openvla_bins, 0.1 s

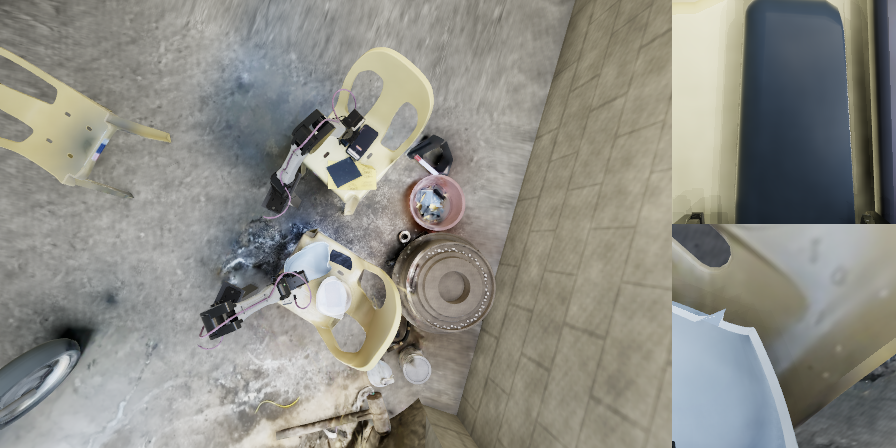R -221 245 1393, -9 0 100, -98 20 -9, 61. L 69 -439 1512, 22 -21 95, 76 65 -4, 43. Camera 1494, 0 -5 -100

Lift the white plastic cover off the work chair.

128 128 128 128 128 128 174 128 128 128 128 128 128 120
